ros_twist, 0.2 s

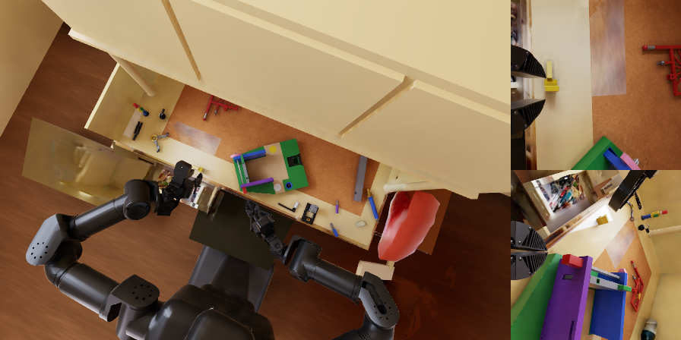R 385 58 83, 45 71 -54, 81 -58 -9, 0. L 414 312 78, 51 -2 -86, -6 -100 -1, 26. Camera 413 46 1126, 11 4 -99, 38 -93 0

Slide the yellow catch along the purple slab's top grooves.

right_twist: {linear: {x: 0.000, y: 0.000, z: 0.000}, angular: {x: 0.00, y: 0.00, z: 0.00}}
right_gripper: {position: 0.000}
left_twist: {linear: {x: 0.004, y: 0.001, z: -0.010}, angular: {x: 0.01, y: -0.01, z: 0.04}}
left_gripper: {position: 0.026}
